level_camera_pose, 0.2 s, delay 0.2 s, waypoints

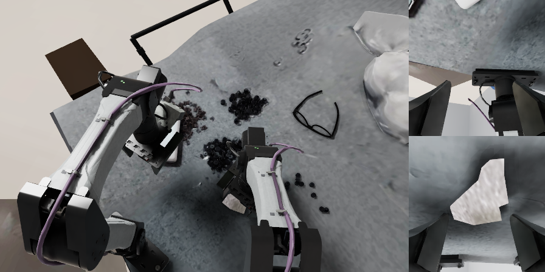R 93 794 170, 0 100 -3, 77 -2 -64, 83. L -151 672 251, 0 100 -2, 83 -1 -56, 82. Camera 814, 0 90 43, 100 0 0
R523698292500600497577498436083 L462668313500600498583499444082

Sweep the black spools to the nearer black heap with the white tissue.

R523701293500600497577498437082
